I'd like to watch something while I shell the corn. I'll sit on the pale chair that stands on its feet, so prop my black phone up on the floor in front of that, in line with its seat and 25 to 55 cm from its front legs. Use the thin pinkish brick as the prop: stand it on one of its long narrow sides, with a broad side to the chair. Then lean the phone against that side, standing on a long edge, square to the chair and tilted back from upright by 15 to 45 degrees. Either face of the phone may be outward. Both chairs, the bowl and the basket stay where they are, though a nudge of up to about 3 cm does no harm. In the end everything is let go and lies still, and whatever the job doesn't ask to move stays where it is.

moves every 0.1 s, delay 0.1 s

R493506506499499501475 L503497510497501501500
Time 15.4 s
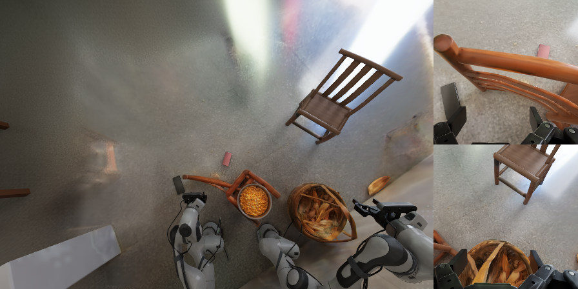C577 R669732225502587549600497501088e593733122 L443804228501588548600499500088e460757079

R486512512498498503475 L506495520494503501500
R472523522497496506479 L511489538489505502500
R461531531496495508489 L517484554484507503500
R451538538495494510500 L522483569479509504500
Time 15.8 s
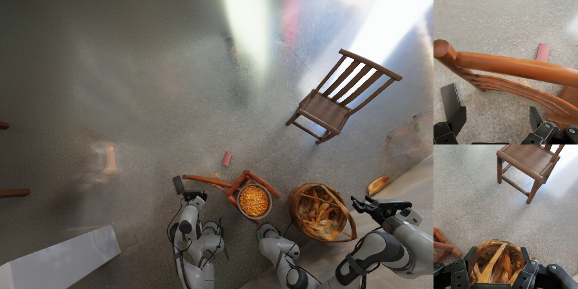C577 R666735228499588547600499504064e593732123 L444803232501589545600500498088e459752084

R446542542495493511500 L526485580476510504500
R445543543495493512500 L530497585475510504500
R445544544495493512500 L533509586476510504500
R446543544495493512500 L535527577479509503500
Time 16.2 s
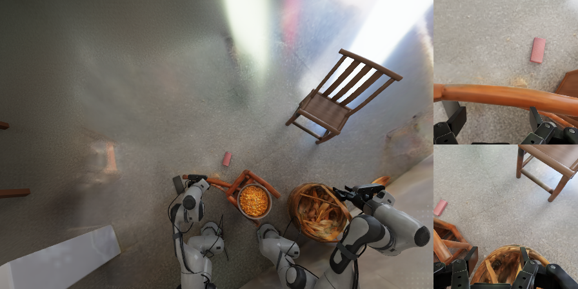C577 R651748240487591540599510511063e593732126 L451800250501596527599502489088e456736111

R446543544495494512500 L537539567482508502500
R447542544496494512500 L537549554486506502500
R447542544496494511500 L537554545489505502500
R448543544496494511500 L537555540491503501500
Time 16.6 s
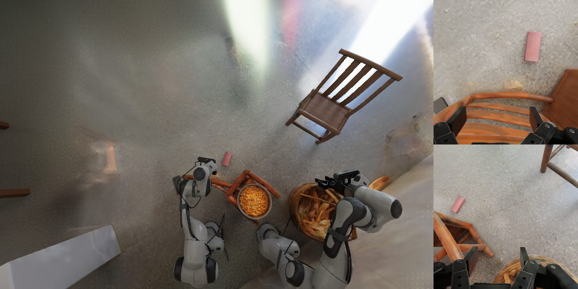C577 R634761252473591532596522519063e593731133 L461813268500599510598502480088e457731142

R448543543495495511500 L537555540493502501500
R448544543495495511500 L537556542494502501500
R449544543495495510500 L537558543495501502500
R449545543496495510500 L537559544495501502500
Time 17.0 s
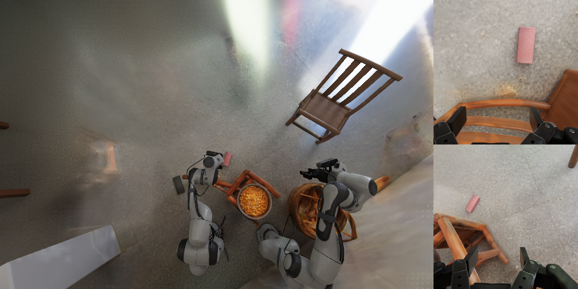C577 R616776266460589523591535524063e592732145 L473834278500600500597500476088e460735163

R449545543496494510500 L537560545495502503500
R450546542496494510500 L536560546495502503500
R451547541497493510500 L536561547495502503500
R453547542497493509500 L537561547495502503500
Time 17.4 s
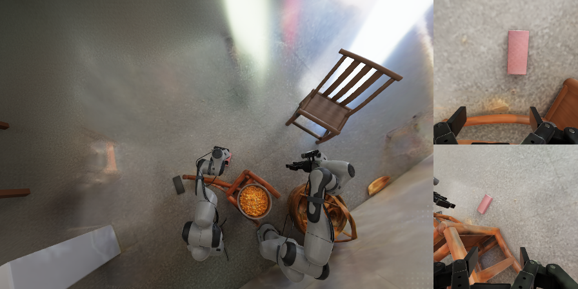C577 R602789276450585515585545526063e590733155 L482850286499600493596499473088e463742179

R453546543497493509500 L537562548495502503500
R458540541498493508500 L537562547495502503500
R463535539498494507500 L536562546495502503500
R473524531499495505500 L528558537495501503500
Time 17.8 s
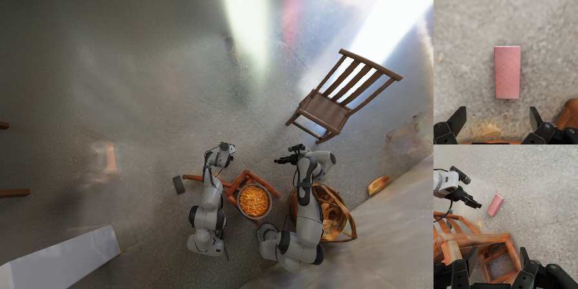C577 R587804285441581508579555528063e587737168 L493869297497599488595499470088e468756197

R481515524500496503500 L520554529496500502500
R490505516501497502500 L511541520498499502500
R495497510502498502500 L504529514
R498493506 L501512511
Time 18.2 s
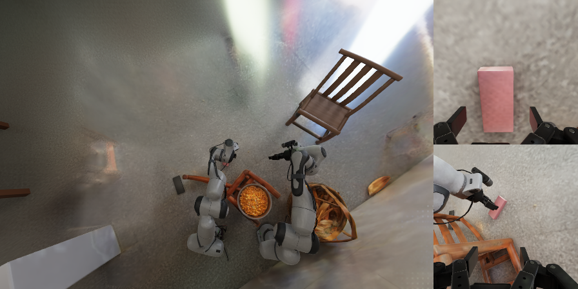C577 R581811292439579504577557529063e586741176 L499887303497599484595498469088e472771208

R499492503 L501501509
R500493502 L501495508
R500494502 L500494506
R500495501 L500495505
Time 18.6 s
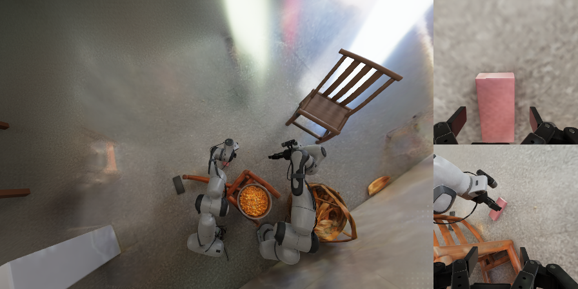C577 R581810292439579505576557530063e586741177 L499890304497599484595498469088e472774209

R500497500 L500496503
L501497502
R500501500 L501498500
hold
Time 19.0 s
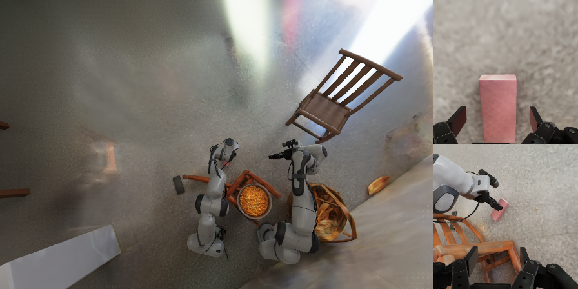C577 R581809292438578505575558531063e586741177 L499889305496599485595500470088e472774209

hold
hold
hold
hold
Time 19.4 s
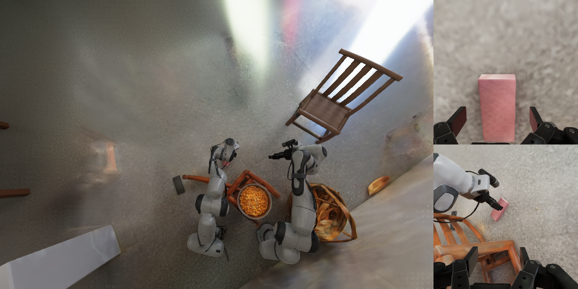C577 R581809293438578505575558531063e586741177 L499889305495599485595500470088e473775210

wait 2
L497511497
L495523494
L495530493
L495534493
L495528496
L496520498
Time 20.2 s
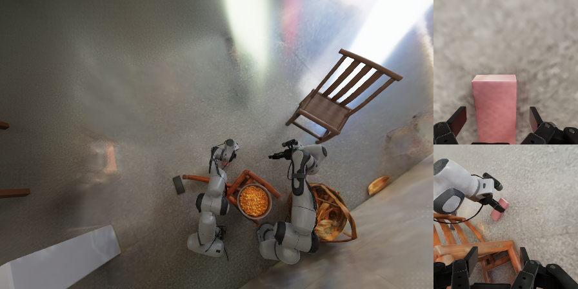C577 R581809293438578505575558531063e586741177 L499896303495598482595500470088e473777211

L496511500
L496506501
L496503501
L496502501
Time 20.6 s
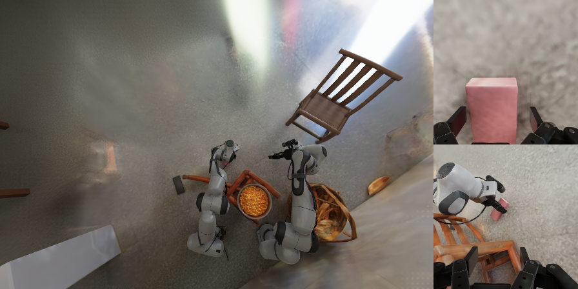C577 R581809293438578505575558531063e586741177 L499900302495598482595500470088e473779212

L496502501503499499460
L496502500503499499460
L496502500502499499460
L496502499502500500460
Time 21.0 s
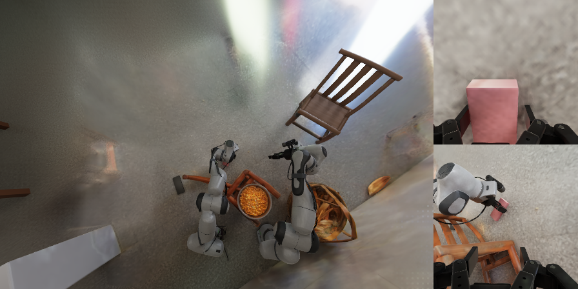C577 R581809293438578505575558531063e586741177 L499900303495598483595500470070e473779212

L497499498501500500460
L499496497501500500460
L499496497501500500460
L499496497501500500460
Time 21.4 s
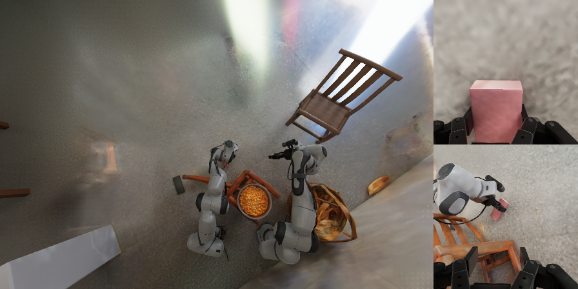C577 R581809293438578505575558531063e586741177 L498901303495599484596500471061e472779212

L499496497
L499496497
L499496497
L499496497
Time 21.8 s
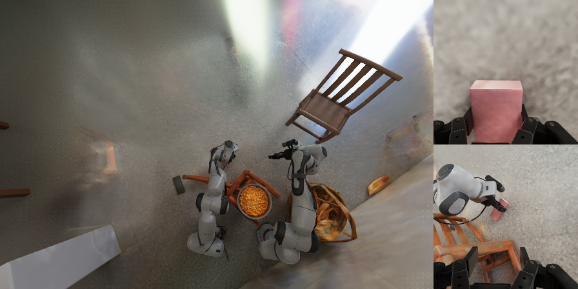C577 R581809293438578505575558531063e586741177 L498901303495599484596500471061e472778212

L499486497
L499476497
L502457499500500499490
L505441500500499498490
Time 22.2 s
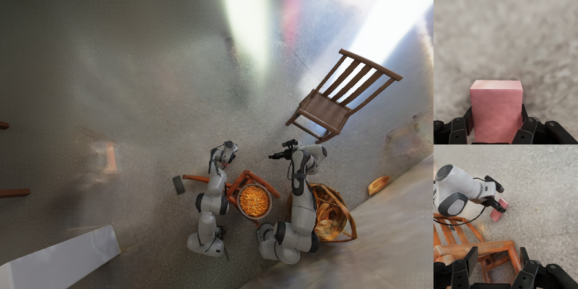C577 R581809293438578505575558531063e586741177 L498899303496599485596500471061e472776211

L520432499500496492490
L535429496499494487490
L551433494499491480490
L559439493499490477490
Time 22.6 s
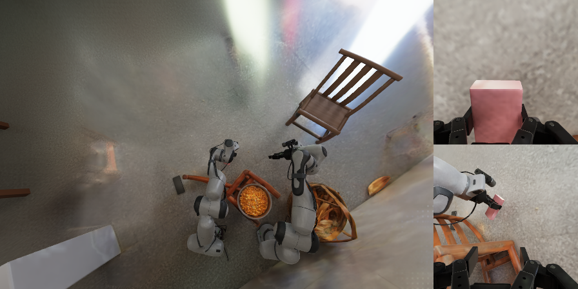C577 R581809293438578505575558531063e586741177 L503883305502599489596495474061e471769207

L563444493499489475490
L563446496500489475490
L564447499502489474490
L564446501502488474490
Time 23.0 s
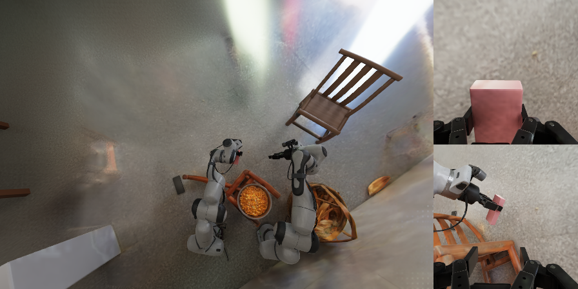C577 R581809293438578505575558531063e586741177 L520868304525596491595474483061e469763203

L563444501502488474490
L562442501502488474490
L560439501503488474490
L558437500503488474490
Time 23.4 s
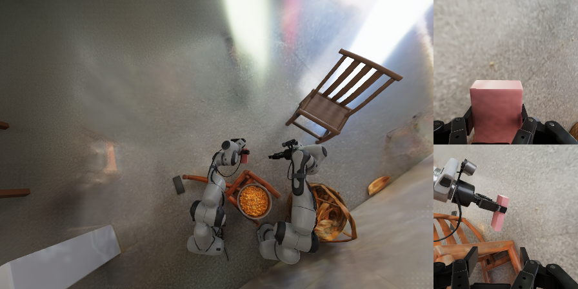C577 R581809293438578505575558531063e586741177 L539855305548588498588452493061e467759200

L556435499503489474490
L554433499503489473490
L548437500504491476490
L542441501504491478490
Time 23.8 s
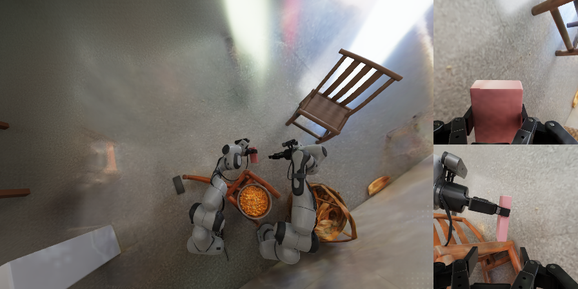C577 R581809293438578505575558531063e586741177 L556840304566574507575433501061e467754196

L531452502503494483490
L523460503503495486490
L513470505502497490490
L507476507502498492490
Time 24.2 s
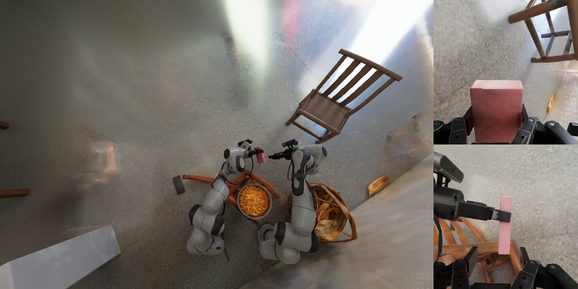C577 R581809293438578505575558531063e586741177 L566830303575564514564424505061e467752193

L504479507502499493490
L503480507502500494490
L504480507502500494490
L505479507502500494490
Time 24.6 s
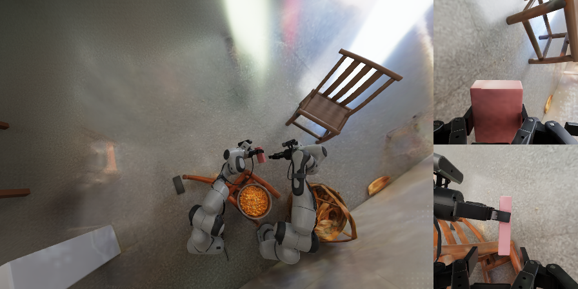C577 R581809293438578505575558531063e586741177 L565830303576563515563423505061e466751193

L505481506501500495490
L504485505501500497490
L503491504
L503496503
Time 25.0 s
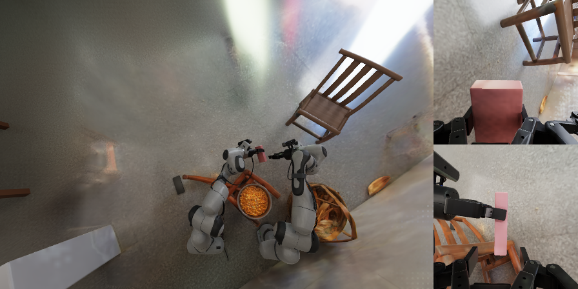C577 R581809293438578505575558531063e586741177 L566825304578560516561420504061e466751192

L502500502
L501502501
L501503500
L501503500
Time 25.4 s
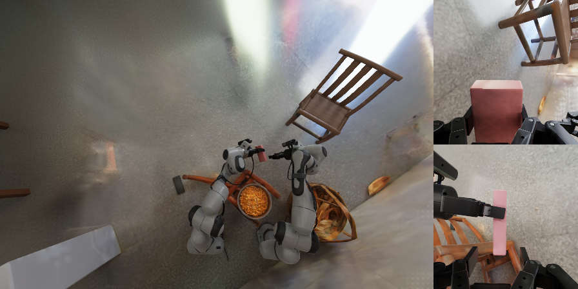C577 R581809293438578505575558531063e586741177 L566824305578560517560420504061e466751192

L501503501
L501502502
L500502502
L500501502
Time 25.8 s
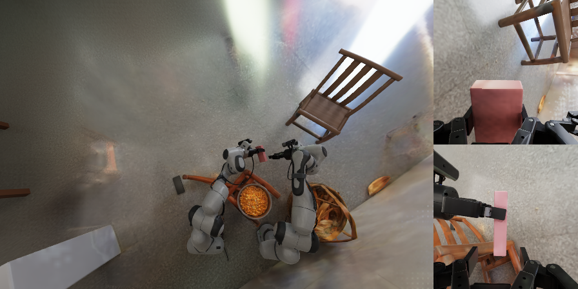C577 R581809293438578505575558531063e586741177 L566825304579560516560420504061e466751192

hold
hold
hold
hold
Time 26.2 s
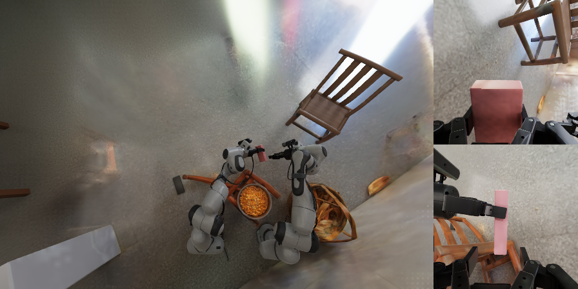C577 R581809293438578505575558531063e586741177 L566825305579560516560420504061e466751193

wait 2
R490514500499500500500
R480527501499501500500
R470540502
R463548505
R468540505
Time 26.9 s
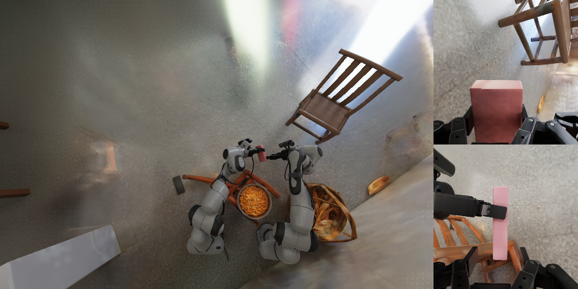C577 R576816292438578503575559530063e585741177 L567825305579560515560420504061e466752193

R477529505
R489515506
R498506507503502500500
R502502508503502500500
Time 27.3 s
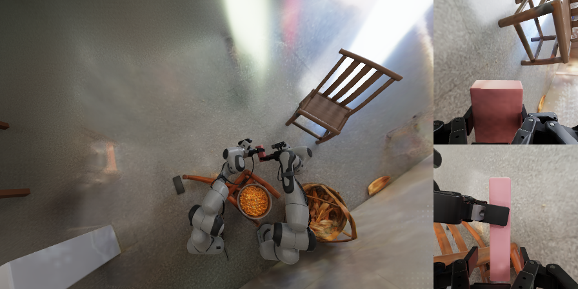C577 R568825291438579502575559529063e583741177 L567825305579560515560420504061e466752193

R502501507503501500500
R501500507503501500460
R501500506502501500460
R501501505502501500460
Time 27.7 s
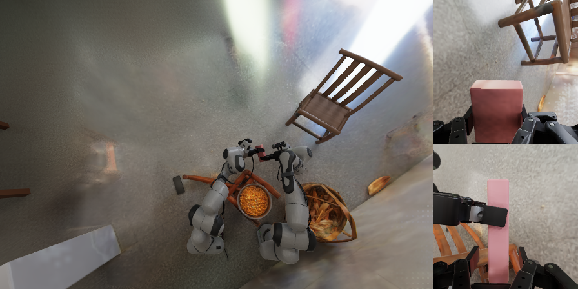C577 R568825292438579503576558529054e583741177 L567825305579560515560420504061e466752193

R501501503502500500460
R501502502501500500461
R500501501501499500471
R501501501501499500474
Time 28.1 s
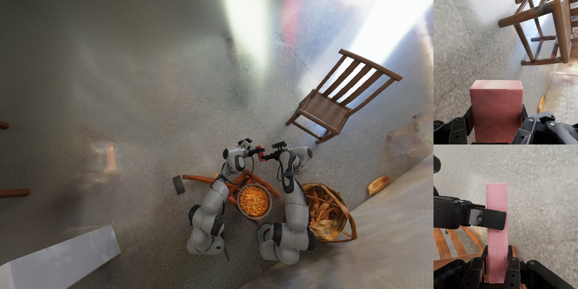C577 R568825293438578505576558529026e583741177 L566825305579560515560420504061e466752193

R501501501501499500474
R500501501500499500474
R500501501
hold
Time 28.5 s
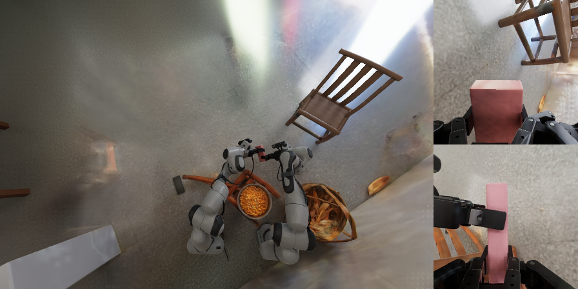C577 R568825293438578505576558529026e582741177 L567825305579560515560420503061e466752193

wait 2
L499500500500500500527
L499500500500500500527
L499500500500500500527
L499502499499500500521
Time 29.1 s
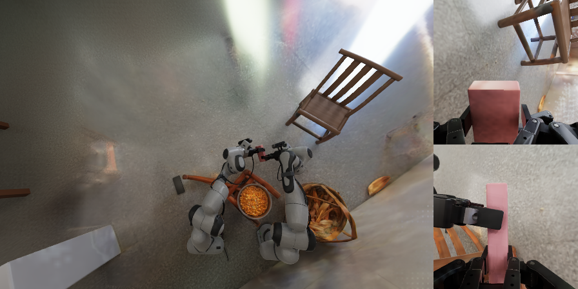C577 R568826293438578505576558530026e582742178 L567824305579560516560420503072e466751193

R500496501 L499504498499500500512
R500493501 L499505497
R500491501 L499506497
R500492501 L499506497
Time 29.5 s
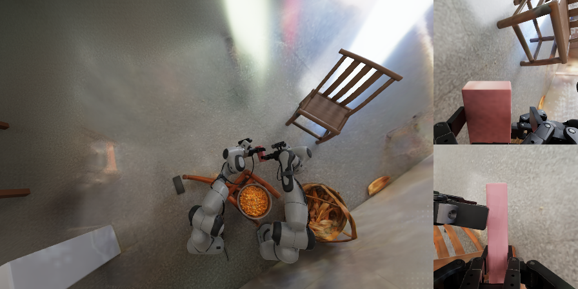C577 R568827293438578504576558530026e582742178 L567824305579560516560420503088e466751193

R500494500 L500505497
R500496498 L500504498
R500497497 L500503499
R499498496
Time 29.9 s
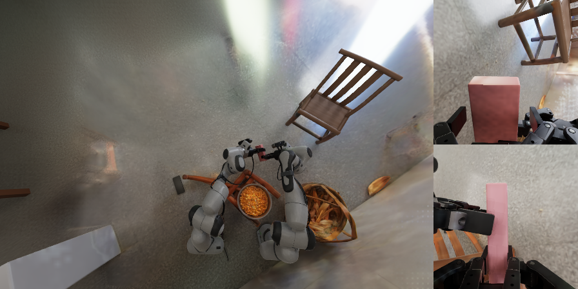C577 R568825294438579505576558530026e582742178 L567825305579560515560420504088e466751193

R499498497
R508506499500500499490 L491493500
R517514500 L483486498
R529528498502495494490 L464486497499500501500
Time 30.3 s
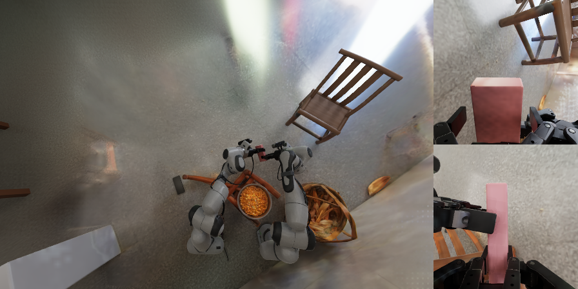C577 R569825294438578505576558530026e582742178 L566825305578560515560420504088e466751192

R539543496504490489490 L448486495499500503500
R547557494506484484490 L432491493498499505500
R550565495507481480490 L422497492498499507500
R553567496508480479490 L418502490498499508500
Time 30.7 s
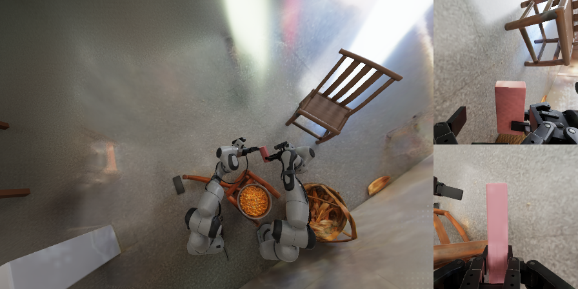C577 R579834292445583502578550538026e583743181 L552822306577562515561421507088e462748189

R554567497508479478490 L418505490498500509500
R556565498508479478490 L419507489499501510500
R558564499508478478490 L420507490499501511500
R560563500509478478490 L421506490499501510500
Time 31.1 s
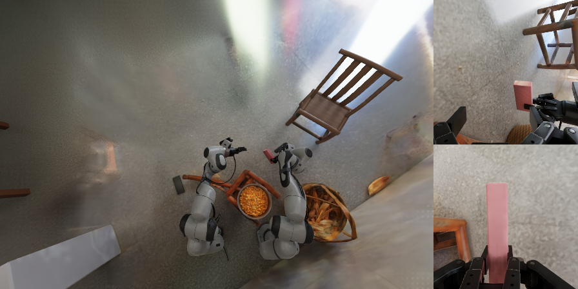C577 R594851291462593500577531555026e583747185 L527824305573567514566426512088e456744184

R561562501509477478490 L421505491499501510500
R562563502508478478490 L421505492499501510500
R561563501507478479490 L422505492498501510500
R546563501505483483490 L423505493498501510500
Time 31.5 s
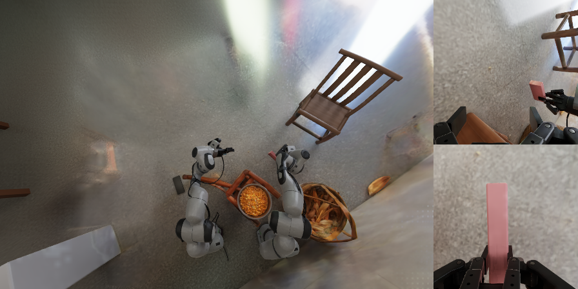C577 R613870292483599503568509573026e582752191 L499827304566574512573433517088e452743181

R532562501504487488490 L423504494498502509500
R518552500502491492490 L424503496499502509500
R509542502502493496490 L423502499499502509500
R504526503502495498490 L424502501499502509500
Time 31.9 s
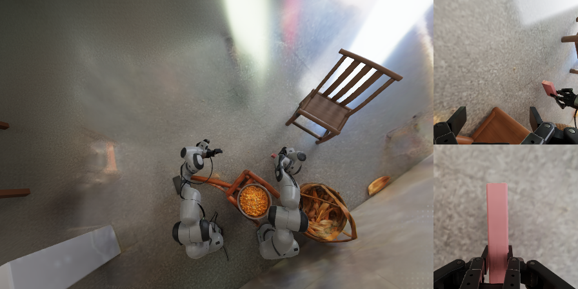C577 R621884291492600504563502578026e582756196 L478830302560580510577440520088e448742180

R502514504502496499490 L424502502499502509500
R502506505503496499490 L424504504498502508500
R501503505503496500490 L424506506498503508500
R501503505503497500490 L424510505498503508500
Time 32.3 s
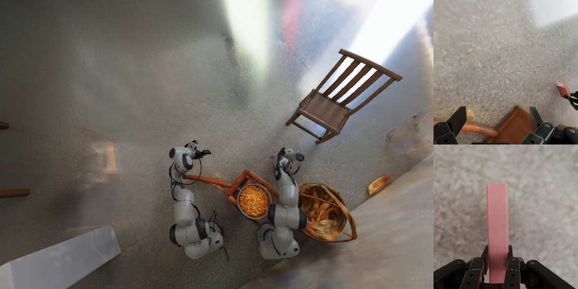C577 R621888291493600503562502578026e582759198 L451831299552585508582448524088e443743180

R501504504502497500490 L424513504498503508500
R501503503502497500490 L426517500497502509500
R501503502 L427519495497502509500
R500503501 L430523489497502510500
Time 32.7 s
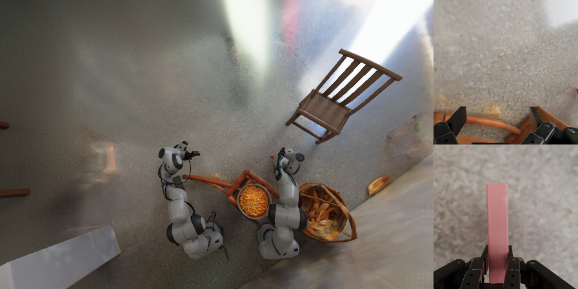C577 R621888292493600505560500580026e583759198 L428835296544590506585456528088e438746183

R500503500 L433527483496503510500
R500502499 L437531476496503511500
R500502499 L441535471496503511500
L448539464496502511500
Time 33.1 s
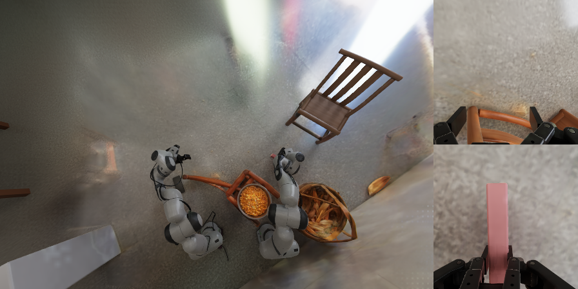C577 R621889292493600505559500580026e583759198 L410842289536593501588465531088e435747184

L453543459497502511500
L459546455498502512500
L464546451498502512500
L469545447499502512500
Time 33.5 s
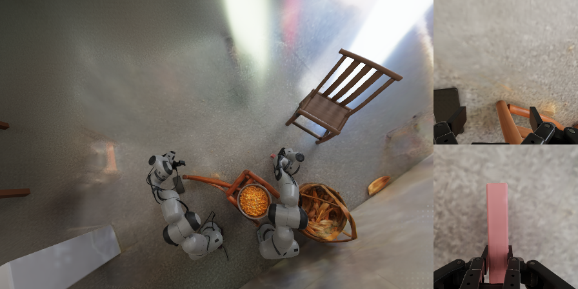C577 R621889292493600505559500580026e583759199 L395856276528596495590475535088e433748183

L472542444499502512500
L473541442499503513500
L473540442499503513500
L474540442499503512500
